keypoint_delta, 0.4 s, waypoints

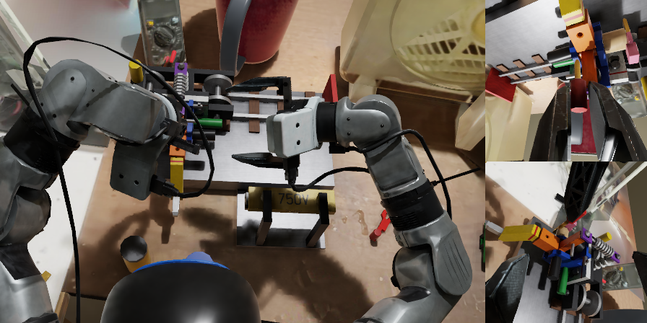R 39 523 331, -91 37 16, -13 -66 74, 82. L -40 542 333, 21 87 45, -92 3 38, 11. Camera 716, 8 88 47, 100 -9 0

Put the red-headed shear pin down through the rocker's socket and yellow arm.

R500500500501503497500497503 L500518507504505487483506496
